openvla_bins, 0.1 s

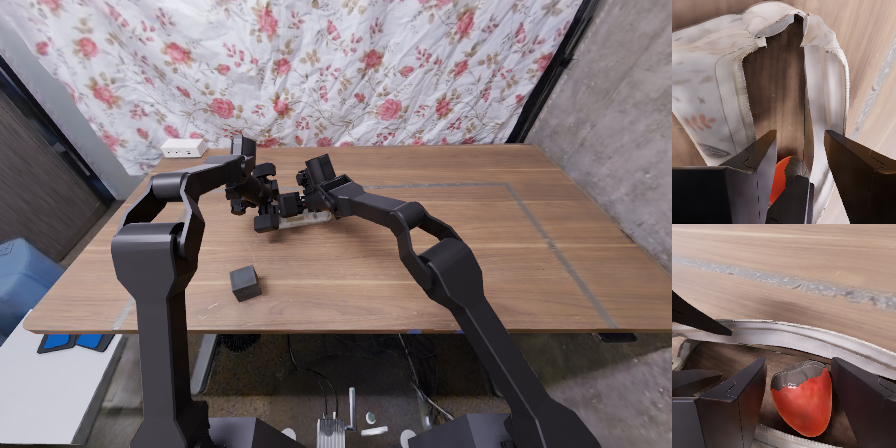R -100 -65 761, -52 -4 86, 84 -21 50, 43. L -167 -56 749, 27 22 94, -12 -96 26, 31. Camera 545, -1 -69 -73

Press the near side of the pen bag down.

131 127 121 128 128 128 128 128 128 128 128 128 128 92
